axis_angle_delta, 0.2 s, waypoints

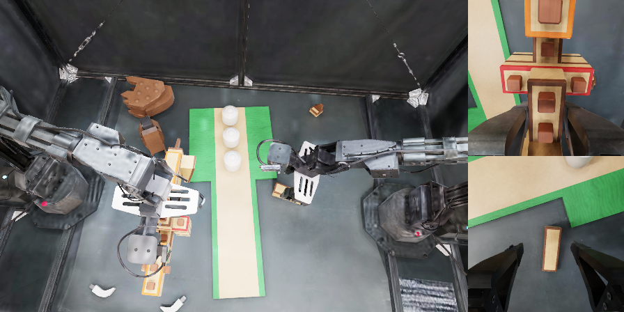R 45 -139 101, 5 40 -92, 99 -17 -2, 60. L -82 131 223, 6 2 -100, -3 100 2, 31. Camera -260 -17 867, 44 2 -90, 8 -100 1

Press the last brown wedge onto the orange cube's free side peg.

right position: 1.0 0.5 -0.3; rotation: -0.95 0.18 -0.23 10.7; gripper: 6.1
left position: 0.1 0.2 -0.2; rotation: 0.85 -0.37 0.37 0.5; gripper: 0.0
